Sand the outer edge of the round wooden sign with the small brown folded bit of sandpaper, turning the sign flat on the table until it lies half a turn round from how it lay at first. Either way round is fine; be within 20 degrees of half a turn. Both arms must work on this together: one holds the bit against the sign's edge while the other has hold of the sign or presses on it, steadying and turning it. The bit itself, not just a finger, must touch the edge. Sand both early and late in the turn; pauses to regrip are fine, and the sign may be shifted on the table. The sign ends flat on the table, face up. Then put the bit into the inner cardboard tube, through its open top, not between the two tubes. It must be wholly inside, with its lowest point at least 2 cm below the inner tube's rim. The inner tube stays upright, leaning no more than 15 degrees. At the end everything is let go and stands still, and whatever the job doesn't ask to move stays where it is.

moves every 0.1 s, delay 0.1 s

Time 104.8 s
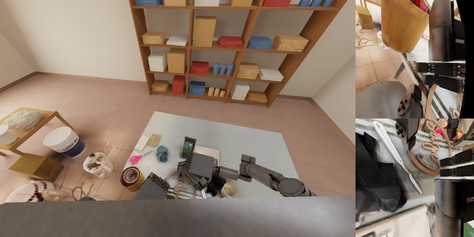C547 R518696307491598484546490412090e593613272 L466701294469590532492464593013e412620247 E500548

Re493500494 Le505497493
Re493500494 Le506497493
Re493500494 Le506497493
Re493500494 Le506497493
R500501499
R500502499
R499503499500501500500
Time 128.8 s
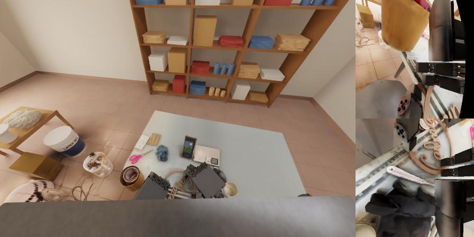C548 R516698295482598495475491404090e597622258 L463701296470590531491464593013e402624244 E500548

R495501486500517500500 L493501502
R494501487499517500500 L494501502
R495497491499509500500 L497500501
R495492495
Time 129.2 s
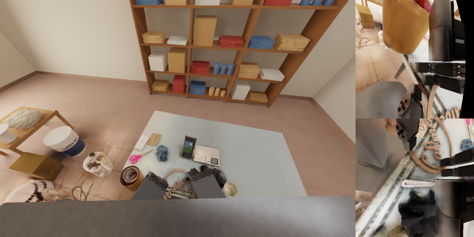C548 R514697289482598498455490411091e589624248 L461701296470590531492465593013e399624245 E500548

R498493503500493501500
R499495508500487501500
R503498513501484500500
R505500514501483499500
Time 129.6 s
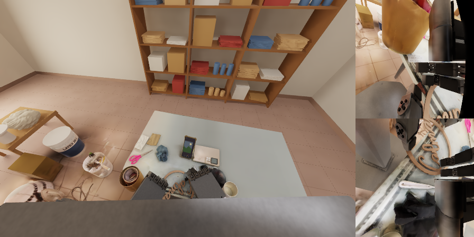C548 R513695291482598495467489406091e594623253 L461701296470590531491465593013e399624245 E500548

R504500510500490499500
R503499510500491500500
R501499510500487500500
R502500510501489500500
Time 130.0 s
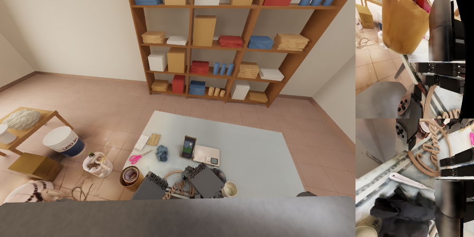C548 R514695295484598491489489401091e602619265 L461701296469590531491465593013e399624245 E500548

R502499511501491500500
R501500508500490500500
R500500509501490500500
R500500508501492499500
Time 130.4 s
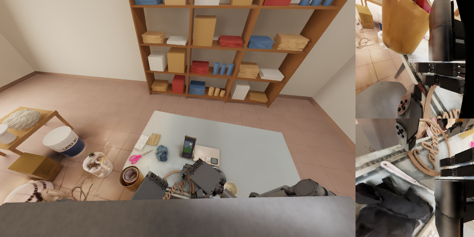C548 R515695299484598489504490401091e604615273 L461701296469590531491465593013e399624245 E500548

R500499507500493500500
R500500506500493500500
R500500506501493500500
R499500505501494500500
